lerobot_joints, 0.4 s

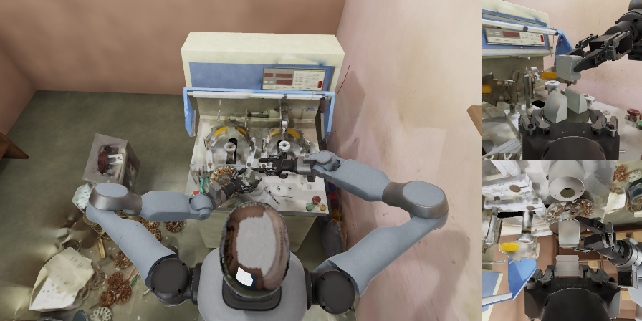R joints -128 -38 78 99 -94 -9 32, 509 -15 212, 22 90 -38, -97 24 0, 42. L joints 152 39 -82 -113 -73 -26 -19, 513 -12 130, 65 -74 -18, -75 -66 0, 81. Camera -132 15 1193, 56 3 -83, 4 -100 -1
{"right_j1.pos": -128.3, "right_j2.pos": -38.3, "right_j3.pos": 77.9, "right_j4.pos": 99.4, "right_j5.pos": -94.0, "right_j6.pos": -8.7, "right_j7.pos": 32.4, "right_grip.pos": 41, "left_j1.pos": 152.4, "left_j2.pos": 39.3, "left_j3.pos": -82.1, "left_j4.pos": -112.9, "left_j5.pos": -73.3, "left_j6.pos": -26.5, "left_j7.pos": -19.4, "left_grip.pos": 78}

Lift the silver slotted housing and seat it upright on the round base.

{"right_j1.pos": -126.0, "right_j2.pos": -39.9, "right_j3.pos": 77.3, "right_j4.pos": 100.2, "right_j5.pos": -94.2, "right_j6.pos": -3.5, "right_j7.pos": 31.0, "right_grip.pos": 0, "left_j1.pos": 152.4, "left_j2.pos": 39.3, "left_j3.pos": -82.1, "left_j4.pos": -112.9, "left_j5.pos": -73.4, "left_j6.pos": -26.5, "left_j7.pos": -19.3, "left_grip.pos": 39}
